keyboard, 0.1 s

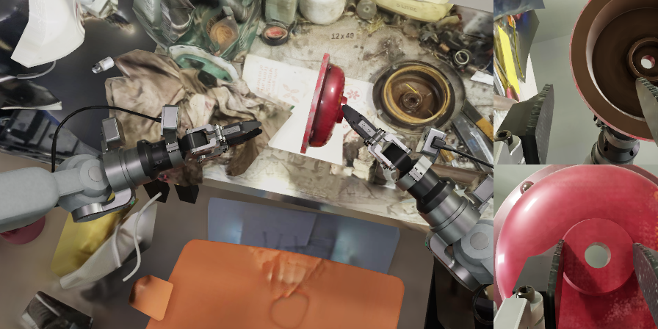R 152 834 384, -72 -17 67, 10 93 35, 40. L 14 902 385, 96 -9 26, -4 -98 -17, 45. Camera 1098, 0 94 34, 100 0 0

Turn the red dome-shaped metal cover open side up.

R> x40 L> d17 r1 w3 x1
